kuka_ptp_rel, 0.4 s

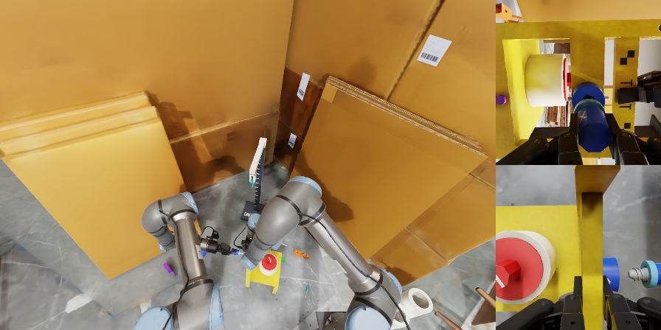R joints -41 -149 -111 -13 97 -121, 417 7 335, -13 3 -99, 21 98 0, 18. L joints -68 -181 -81 -97 34 -271, 439 110 280, -21 -98 0, -1 0 100, 27. Camera -73 52 1576, 70 -1 -72, 0 -100 2

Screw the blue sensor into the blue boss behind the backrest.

R: GRIP(0.2)
L: PTP_REL {A1 -1.47, A2 -0.13, A3 -0.28, A4 -0.16, A5 -1.47, A6 0.01}
L: GRIP(0.2)
